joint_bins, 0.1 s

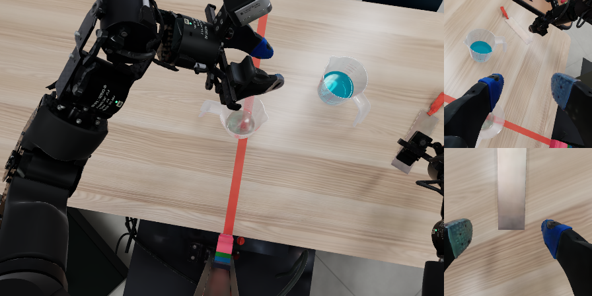R joints 11 41 -4 68 43 -11 -53, 321 -368 90, 42 -16 -89, -36 -93 0, 65. L joints -49 -25 32 89 -80 -21 74, 338 -22 326, 15 -84 -52, -88 -35 31, 46. Camera 144 9 758, 17 4 -99, 19 -98 -1

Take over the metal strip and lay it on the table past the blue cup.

done
